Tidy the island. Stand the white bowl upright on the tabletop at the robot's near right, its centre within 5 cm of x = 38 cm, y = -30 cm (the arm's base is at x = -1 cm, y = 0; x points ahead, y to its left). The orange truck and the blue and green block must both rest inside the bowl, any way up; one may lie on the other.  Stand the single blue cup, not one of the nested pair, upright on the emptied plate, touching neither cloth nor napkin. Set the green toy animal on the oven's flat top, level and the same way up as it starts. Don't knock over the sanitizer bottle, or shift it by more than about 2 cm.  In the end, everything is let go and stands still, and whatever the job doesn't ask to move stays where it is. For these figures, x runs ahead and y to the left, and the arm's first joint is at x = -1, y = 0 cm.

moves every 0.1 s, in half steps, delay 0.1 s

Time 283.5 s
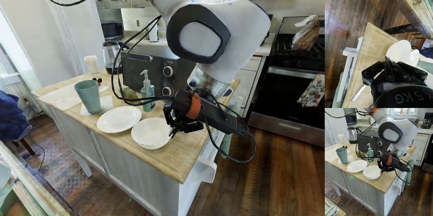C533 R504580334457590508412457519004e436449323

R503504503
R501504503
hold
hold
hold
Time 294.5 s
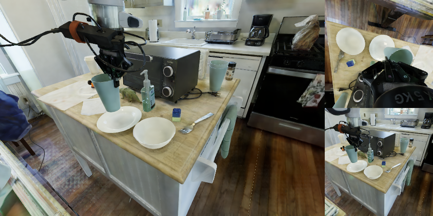C533 R459549364487599504408487536004e388422296

hold
hold
R496504499
R496504499
R498502499
hold
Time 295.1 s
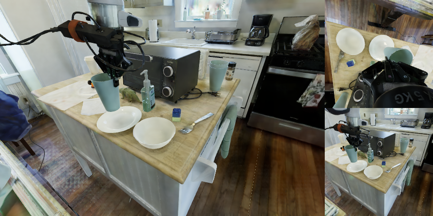C533 R458549364487599504408486537004e388422296

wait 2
R518514496
R538528490
R545544487
R550556486
R541562492
R532562499
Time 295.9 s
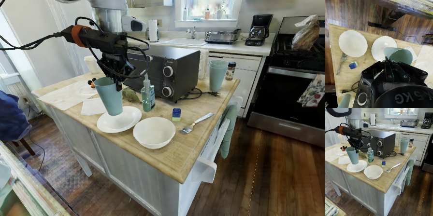C533 R462552360487599504409487539004e390422297

R521554506
R514546507
R511534510504496499497
R511524510504496499497
R510518512507496498497
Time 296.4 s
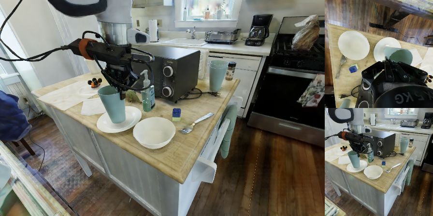C533 R463559359487599502408488538004e394423302

R510514512507498498497
R510514512506498500497
R509514512506498500497
R509514510
R509512505
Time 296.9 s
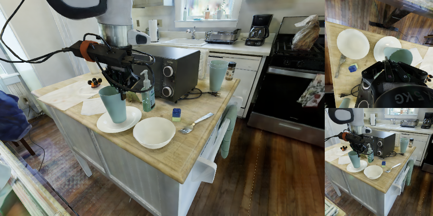C533 R464560360488599504408487537004e394423303

R506508502
R504502501
R504498501
R503494503
R503494503
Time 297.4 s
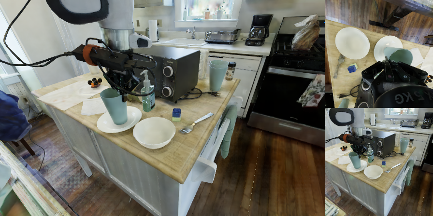C533 R464562360488599505408487536004e395423304

R502496501
hold
hold
hold
R498498499499500502540
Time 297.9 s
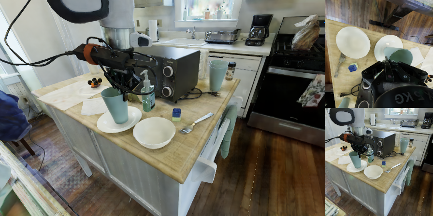C533 R465561360488599505408487536004e395423304

R498498499499500502540
R498498499499500502540
R496498499499500502540
R497472501498498499540
R501446504498498499540
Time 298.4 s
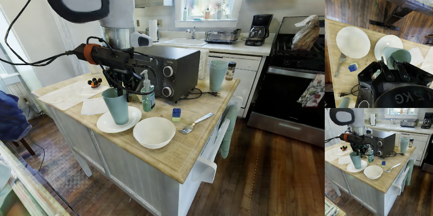C533 R465561360488599505408487536036e395423304

R489416536497494497532
R477394564496492492524
R450408603495490490515
R428430629494490487507
R409466639493488485500
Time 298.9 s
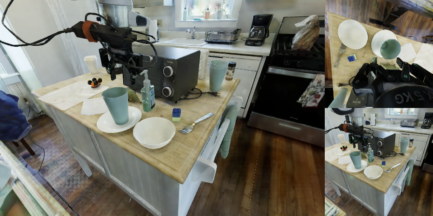C533 R462548371489599505406488532073e391422301

R404490642491488484500
R400510636491490484500
R404522637491490484500
R404532637493492485500
R403536639495492485500
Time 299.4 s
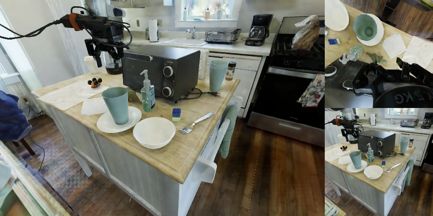C533 R442545397494600502403494523073e389423307

R400540641496496488500
R400542642498500489500
R399544644499502491500
R398544646501502492500
R400548649501502492500
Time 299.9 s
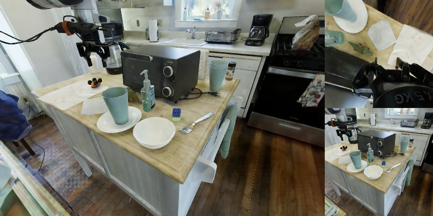C533 R420550420497600499402497520073e390426322

R400550653501502492500
R407558647501504492500
R412566643500504494500
R433578608500504494500
R451586576500502494500
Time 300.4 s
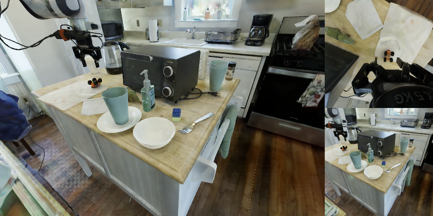C533 R401557444497600500402497520073e390434339

R475568546500502494500
R489542530502502494500
R496518522503502492500
R496504518505502493500
R495502513505502493500
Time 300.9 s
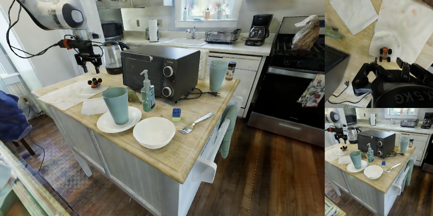C533 R397567450497600498402498520073e390441349

R495504509503502492500
R493506508502502494500
R494506506
R497506503
R499504502
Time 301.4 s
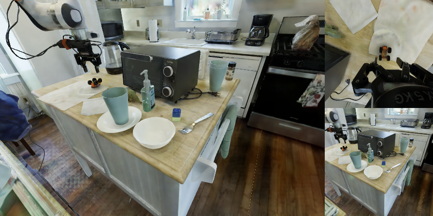C533 R396567452500600499402500521073e389441349

hold
hold
hold
hold
R502522505500500500511
R504546512500500500511
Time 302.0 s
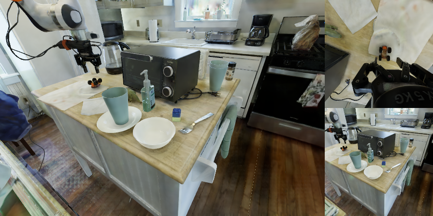C533 R396567452500600499402500521074e389442350

R505566510500504500509
R504578508500506500500
R505574504
R506564500
R506548496
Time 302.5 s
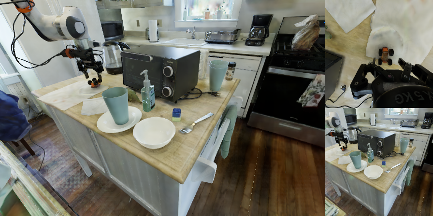C533 R396578452500600500403500523084e390446354

R505536493
R505520493
R506508496
R506502496
R506498496
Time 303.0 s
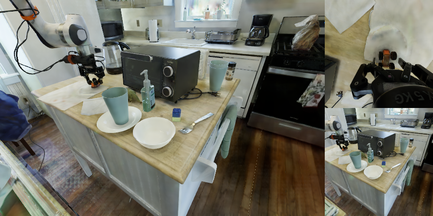C533 R396584452499600500403499523084e391449357

R506498496
R506498496
R504498495
R502498494
R499498496
R499498496
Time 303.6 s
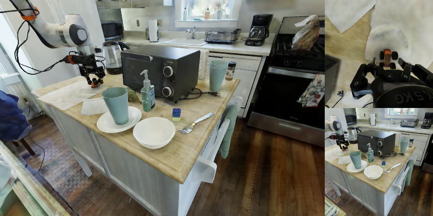C533 R396584452500600500403500523084e391449357

R499498496
R499498496
R499498496
R499498496
R499496496
R501496496
R501496498
R501496498
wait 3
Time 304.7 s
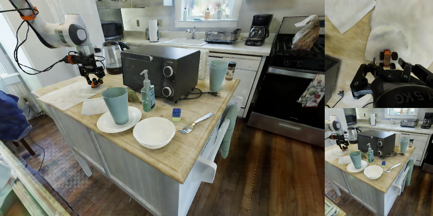C533 R396584451500600500403500523084e390449357

hold
hold
R500502500500500500460
R500502500500500500460
R500502500500500500460
R500502500500500500460
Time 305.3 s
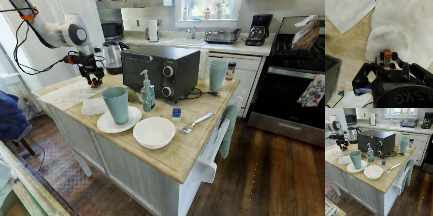C533 R396584451500600500403500523068e390448357

R499502502500500500460
R499502502500500500460
R504476495500500500460
R508450490500500500460
R529420461
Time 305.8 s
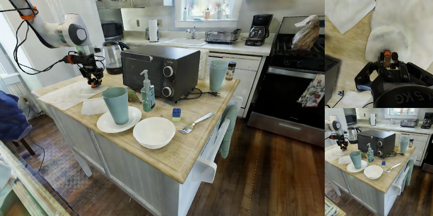C533 R397584451500600500403500523053e390447355

R549398430
R574394390
R588400362
R594412345496496505490
R593422338496496505490
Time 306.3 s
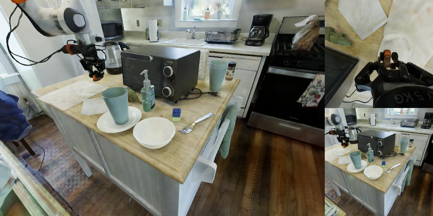C533 R409569441503600501403502525053e392437343

R588426338495496507490
R584428343497496508490
R583428347497496508490
R583426351500496506490
R585426354500496506490
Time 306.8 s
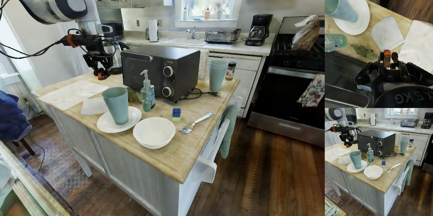C533 R429558413503600500403503526053e391426322

R585428358502494507490
R586430361502494507490
R588432364502494507490
R591438365500494506490
R595444366501494504490
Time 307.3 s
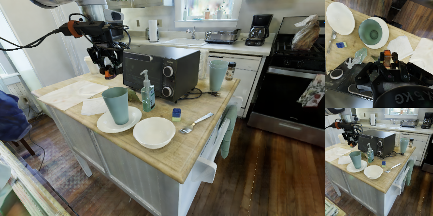C533 R449547387502600500404502526053e388422304

R603456367501494504490
R610466367499492502490
R615492371499492502490
R619514377499492502490
R615550388497492501490
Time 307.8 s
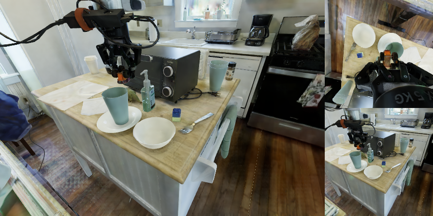C533 R469543362501600501404500527053e388422295

R614580401497492501490
R604606425498492499490
R592620444497494501490
R571612462497494501490
R557600472
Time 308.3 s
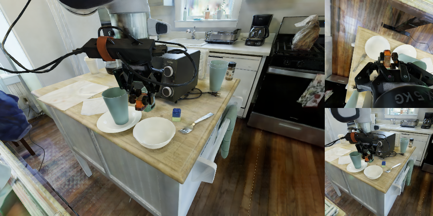C533 R484558343500600500403500526053e397423301

R545564487
R539532499
R536508507
R533496510505496498490
R530494511505496498490
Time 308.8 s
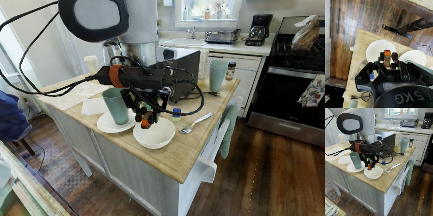C533 R487569339499600498403500525053e405426309

R526496510
R523498506
R516502504
R508504503
R501504503
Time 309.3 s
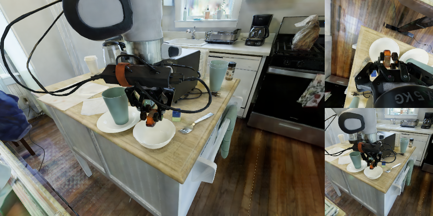C533 R490568340501600500403501524053e406426310

R499502504
R497500503
hold
hold
hold
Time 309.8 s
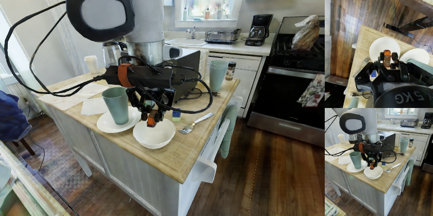C533 R490568340500600500403500523053e407427311

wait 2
R497498501
R497498501
R513516494
R527536489
R532552482
R533566478
R528568482
R519562488
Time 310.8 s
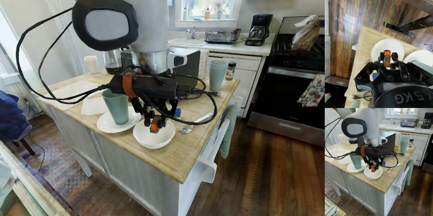C533 R493573338500600501403499524053e410429313

R513550494
R508540496
R507526498
R507516498
R509508499
